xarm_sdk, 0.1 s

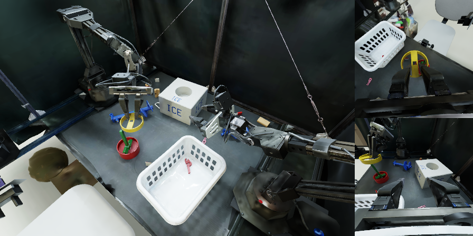R 59 -133 197, 14 96 -24, 99 -13 5, 61. L -112 42 202, -58 -43 -69, -58 81 -1, 20. Camera -345 -354 654, 54 42 -73, 62 -79 0
right.set_servo_cartesian([59.1, -133.0, 197.2, 169.0, -75.7, 93.0])
right.set_gripper_position(850)
left.set_servo_cartesian([-111.7, 42.0, 202.1, -179.2, -46.2, -145.0])
left.set_gripper_position(274)

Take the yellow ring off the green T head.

right.set_servo_cartesian([59.1, -133.0, 197.4, 169.0, -75.7, 92.9])
left.set_servo_cartesian([-81.9, 27.7, 170.3, -180.6, -46.3, -140.0])
left.set_gripper_position(0)
